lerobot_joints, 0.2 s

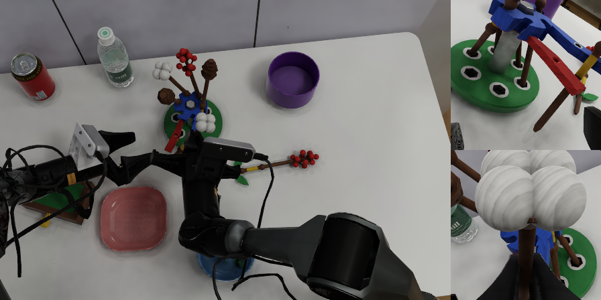R joints 62 120 -68 84 -56 -22, 377 17 149, 92 1 -39, -15 -91 -38, 7. L joints 5 128 -56 82 -66 -52, 397 130 72, 34 -88 -32, -76 -46 47, 85. Camera 17 -1 1018, 35 -4 -94, -12 -99 0
{"right_j1.pos": 62.4, "right_j2.pos": 119.7, "right_j3.pos": -68.0, "right_j4.pos": 84.1, "right_j5.pos": -56.0, "right_j6.pos": -22.2, "right_grip.pos": 7, "left_j1.pos": 4.6, "left_j2.pos": 128.0, "left_j3.pos": -55.9, "left_j4.pos": 81.9, "left_j5.pos": -65.9, "left_j6.pos": -52.0, "left_grip.pos": 80}

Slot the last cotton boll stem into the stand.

{"right_j1.pos": 62.0, "right_j2.pos": 119.3, "right_j3.pos": -68.0, "right_j4.pos": 83.8, "right_j5.pos": -55.1, "right_j6.pos": -22.1, "right_grip.pos": 0, "left_j1.pos": 4.6, "left_j2.pos": 128.0, "left_j3.pos": -55.9, "left_j4.pos": 81.9, "left_j5.pos": -65.9, "left_j6.pos": -52.0, "left_grip.pos": 80}
